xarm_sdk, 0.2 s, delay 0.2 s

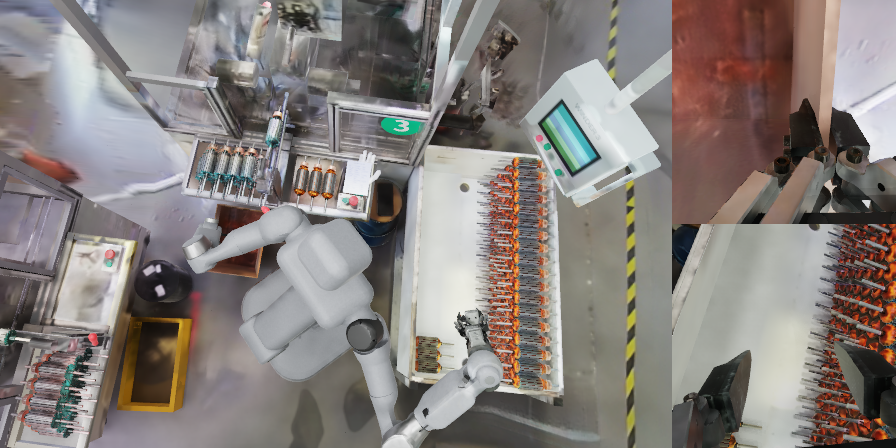R 336 -373 994, 44 36 -82, 88 -36 31, 58. L -312 580 454, -7 30 -95, -73 63 26, 6. Camera -67 -144 2437, 14 20 -97, 82 -57 0
right.set_servo_cartesian([335.8, -372.8, 993.7, 159.5, -28.4, 77.9])
right.set_gripper_position(564)
left.set_servo_cartesian([-312.3, 580.3, 454.4, 164.8, 9.9, -133.7])
left.set_gripper_position(55)

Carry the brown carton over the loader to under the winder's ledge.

right.set_servo_cartesian([335.6, -372.7, 993.7, 159.5, -28.4, 78.0])
right.set_gripper_position(570)
left.set_servo_cartesian([-236.8, 550.1, 399.0, 173.4, 12.9, -98.3])
left.set_gripper_position(0)
